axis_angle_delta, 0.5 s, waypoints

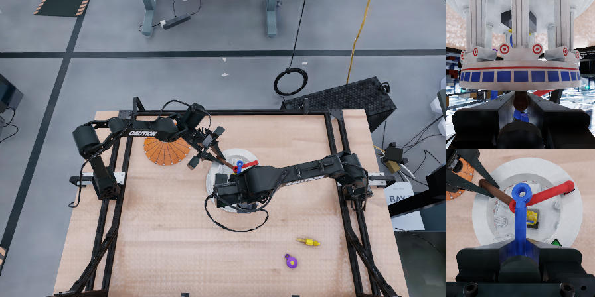R -6 -28 184, 40 19 -90, 0 -98 -21, 13. L 81 29 152, -54 -76 -36, 82 -58 1, 13. Camera -265 1 1040, 41 3 -91, 1 -100 -2

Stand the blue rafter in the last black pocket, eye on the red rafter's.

right position: -0.5 0.9 -0.3; rotation: 0.87 -0.49 0.04 1.8; gripper: 0.0
left position: 0.0 0.0 0.0; rotation: -0.14 -0.21 -0.97 0.1; gripper: 0.0
